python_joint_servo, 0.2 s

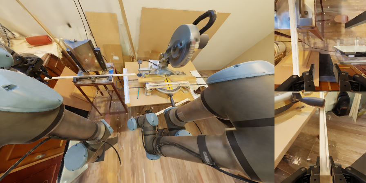R joints -1 -92 -148 -76 76 167, 199 -214 8, 23 -72 -66, -95 -31 0, 22. L joints -45 -100 -91 -80 88 135, 489 596 249, -1 -6 -100, -100 0 1, 46. Camera 79 6 753, 46 -10 -88, -11 -99 6
right.servo_j([-0.011, -1.602, -2.584, -1.327, 1.319, 2.920])
right.gripper.move(0.022)
left.servo_j([-0.783, -1.740, -1.590, -1.398, 1.539, 2.358])
left.gripper.move(0.046)

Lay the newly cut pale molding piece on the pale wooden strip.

right.servo_j([-0.104, -1.614, -2.526, -1.403, 1.367, 2.980])
right.gripper.move(0.000)
